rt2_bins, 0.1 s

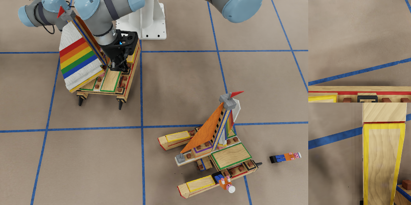R 310 -232 26, 25 22 -94, 25 93 28, 32. L 383 -71 119, 8 27 -96, 97 -25 1, 13. Camera 851 -9 816, -41 6 -91, 5 100 5

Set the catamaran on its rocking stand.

0 128 128 128 128 128 128 255 128 128 128 128 128 128 254
